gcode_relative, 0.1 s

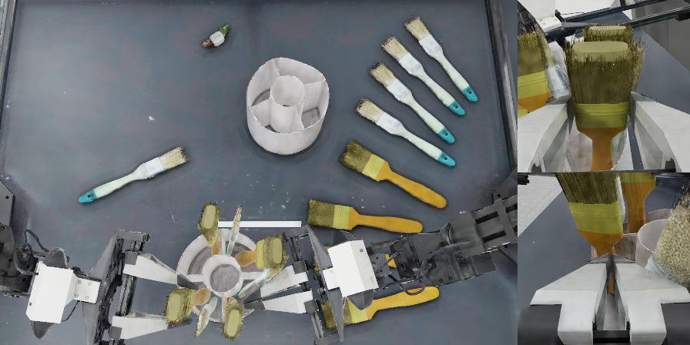R -119 2 112, -26 96 -13, 97 26 0, 0. L -119 91 150, -19 -98 -6, -97 19 -15, 37. Camera -148 -4 822, 28 0 -96, -1 -100 0

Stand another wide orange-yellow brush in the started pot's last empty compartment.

T2 G91 G1 X0.4 Y0.0 Z-2.7 A0.0 B0.0 C0.0 S0.0
